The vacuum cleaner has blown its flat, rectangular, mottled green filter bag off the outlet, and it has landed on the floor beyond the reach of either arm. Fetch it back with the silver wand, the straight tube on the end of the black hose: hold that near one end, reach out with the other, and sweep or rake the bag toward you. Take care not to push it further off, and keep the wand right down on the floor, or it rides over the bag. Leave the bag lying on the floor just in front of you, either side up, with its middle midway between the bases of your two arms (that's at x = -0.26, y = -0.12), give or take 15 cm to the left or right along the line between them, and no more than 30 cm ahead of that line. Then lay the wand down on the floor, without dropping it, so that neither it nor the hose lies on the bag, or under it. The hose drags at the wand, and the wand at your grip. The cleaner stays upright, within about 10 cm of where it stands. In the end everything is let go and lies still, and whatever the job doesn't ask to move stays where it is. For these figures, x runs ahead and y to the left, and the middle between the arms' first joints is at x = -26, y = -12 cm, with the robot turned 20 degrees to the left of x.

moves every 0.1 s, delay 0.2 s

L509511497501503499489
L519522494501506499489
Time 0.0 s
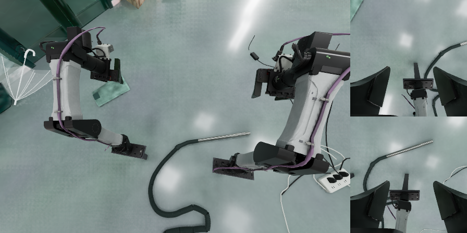C564 R587620326508590544598502480087 L415617362510586550598501479087

L526530492503508498493
L530524494507508497500
L530520497510507496500
L524512502510505496500
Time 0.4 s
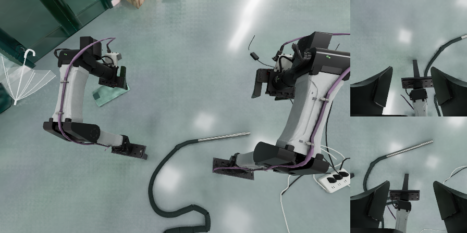C564 R587620326508590544598502480087 L420627358513589545596500473077

L524514503509505496500
L526517503509506496500
L530524499508507495500
L524516500508505496500
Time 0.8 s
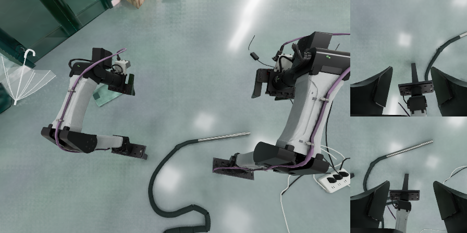C564 R587620326508590544598502480087 L428635356518587546594499465077

L524514502508505495500
L527515502509505495500
L531522499508507495500
L525516500507505495500
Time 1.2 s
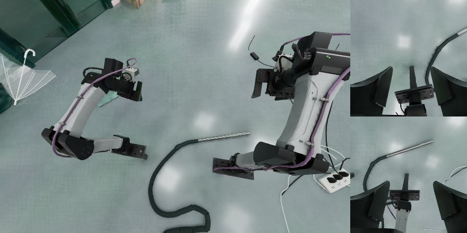C564 R587620326508590544598502480087 L435645353524585546590498457077

L525515502508505494500
L527516503509505494500
L532522499508507494500
L526514501507505495500
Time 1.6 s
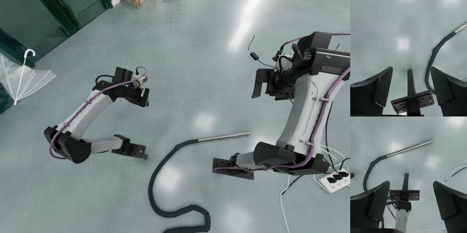C564 R587620326508590544598502480087 L444655350531584545586496449077

L526514503508504494500
L528516504509505494500
L531523500508506494500
L526516502507505494500
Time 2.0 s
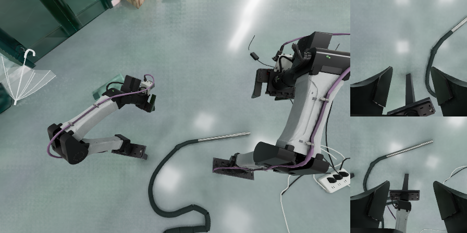C564 R587620326508590544598502480087 L452664348536582544581495442077

L528515504507504494500
L530519504507505494500
L534528499505507494500
L527522501505505495500
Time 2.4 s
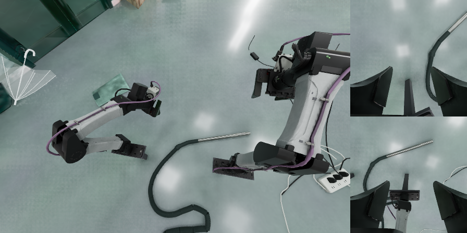C564 R587620326508590544598502480087 L458671346541580544577495437077

L529519503506505494500
L532518503507505493500
L535525500506507493500
L528520501505505494500
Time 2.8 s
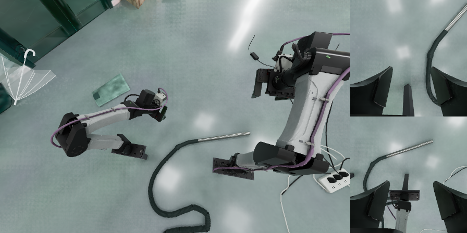C564 R587620326508590544598502480087 L466681343547578541571495430077

L530518502506505493500
L533518502507506492500
L537524499506507493500
L529519500505505494500
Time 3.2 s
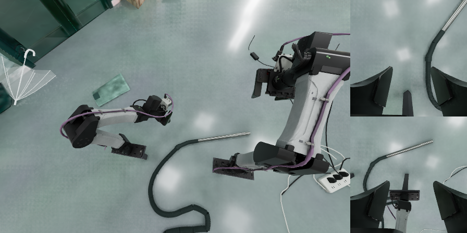C564 R587620326508590544598502480087 L474691341551577539565495424077

L531517501506505492500
L533517501506506491500
L536525498506507492500
L529519498505506493500
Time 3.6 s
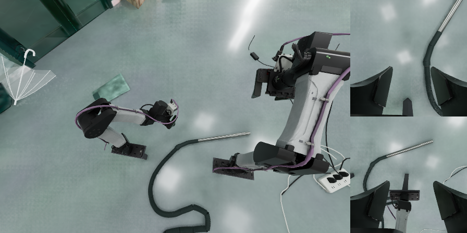C564 R587620326508590544598502480087 L481700339556575536559495419077

L531516498505506492500
L535516499506507491500
L538523497505508492500
L535516499505507492500
